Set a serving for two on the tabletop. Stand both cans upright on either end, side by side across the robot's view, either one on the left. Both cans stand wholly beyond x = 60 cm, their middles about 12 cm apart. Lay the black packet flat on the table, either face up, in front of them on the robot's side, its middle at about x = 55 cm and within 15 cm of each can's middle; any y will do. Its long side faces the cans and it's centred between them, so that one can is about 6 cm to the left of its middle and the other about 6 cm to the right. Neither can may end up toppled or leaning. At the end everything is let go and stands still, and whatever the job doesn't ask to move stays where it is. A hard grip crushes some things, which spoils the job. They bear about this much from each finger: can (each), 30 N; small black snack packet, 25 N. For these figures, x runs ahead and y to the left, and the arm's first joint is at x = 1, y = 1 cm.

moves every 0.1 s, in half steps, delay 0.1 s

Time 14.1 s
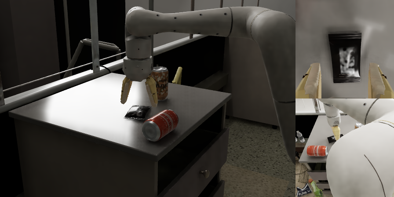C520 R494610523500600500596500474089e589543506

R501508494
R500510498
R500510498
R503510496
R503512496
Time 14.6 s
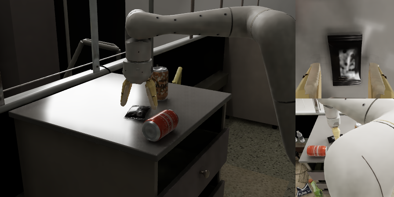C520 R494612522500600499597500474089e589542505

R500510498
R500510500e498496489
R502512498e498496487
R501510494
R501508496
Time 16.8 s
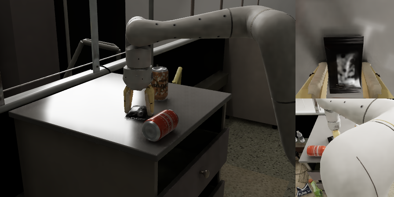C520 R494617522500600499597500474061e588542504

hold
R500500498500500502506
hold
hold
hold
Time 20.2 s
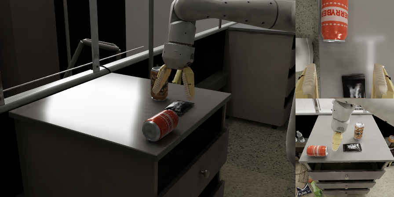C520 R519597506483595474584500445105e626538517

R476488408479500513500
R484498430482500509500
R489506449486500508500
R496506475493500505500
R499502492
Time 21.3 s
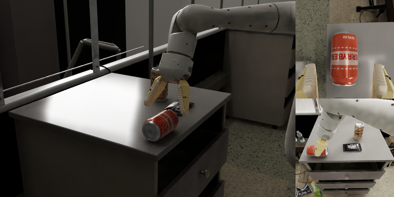C520 R512601486473587459583500445105e627538518

R494550487
R496538489
R499522492
R501508496
hold
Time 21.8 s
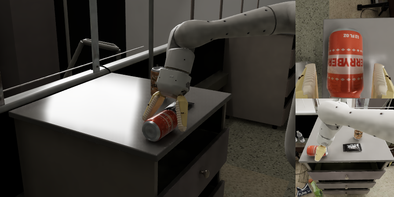C520 R511610484473587459583499445105e625538518

hold
R500502498500500500460
R500502498500500500460
R500500498500500498470
R500500500500500498489
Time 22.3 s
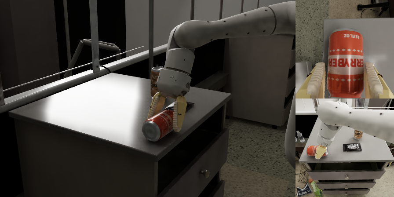C520 R512611483474587459583499445069e625538518

R498500500500500500495
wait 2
R500500500500500500506
R496480513515492507490
R493460527530484511490
R487454538542478516504
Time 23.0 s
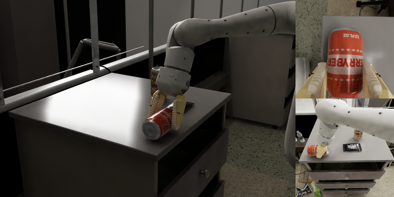C520 R511610485474589463585503447064e625538517

R481460551549476519500
R480468557552474515500
R481472560552474513500
R479478559553474509500
R481482562554474505500
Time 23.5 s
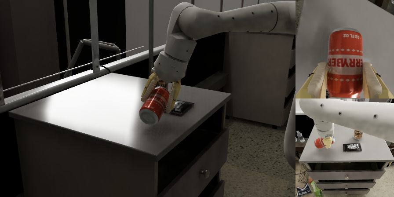C520 R507602500465594500591534476064e626538518

R479486563556474504500
R481490564557476502500
R483494562555478498500
R483496564556478494500
R481500564558480492500
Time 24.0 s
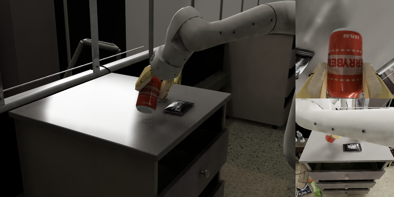C520 R502598520458580542591536522064e623538517

R481502564559482490500
R484506556555484487500
R487510552553486487500
R489516537543490489500
R496520524532494491500
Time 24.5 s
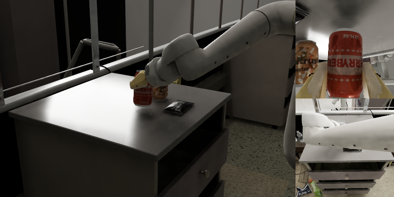C520 R498599536455555571587510548064e618537515

R498520510517498495500
R500520502
R498512498
R498508498
R500504500
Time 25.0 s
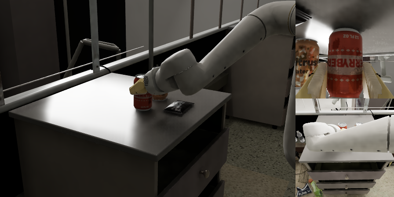C520 R497603538456548576587502549064e614537513

hold
hold
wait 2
R500502500500500500540
R500502500498500500540
R509478483500500500529
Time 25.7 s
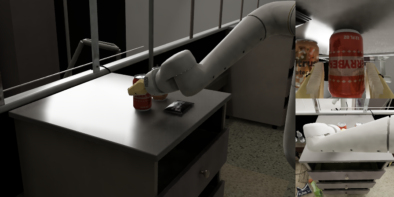C520 R497604538456549576587502550086e614537513

R518452469500500500510
R523430449499498504500
R529418442499498506500
R526420444499496506500
R523428449499496506500
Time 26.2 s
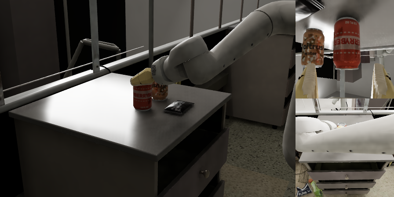C520 R504591529456548576587502550105e619537515

R519444461
R513456470
R507476483
R501492492e505496493
Re505496493
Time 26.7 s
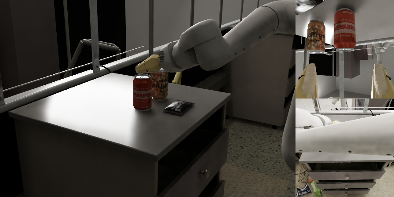C520 R507580521454547575586504551106e623538516

R501500506
hold
hold
hold
hold
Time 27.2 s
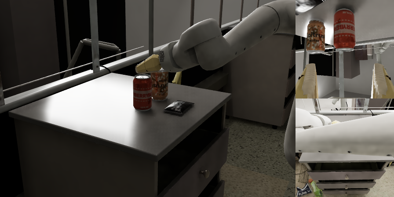C520 R507580521454547575586504551106e623537516

hold
hold
hold
hold
hold
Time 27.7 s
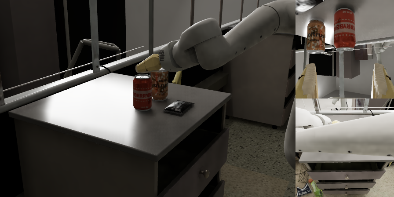C520 R507580521454547575586504551106e623537516

hold
hold
hold
hold
hold
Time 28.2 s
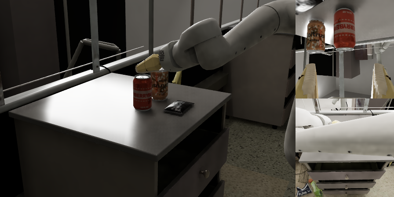C520 R507580521454547575586504551106e623537516

done
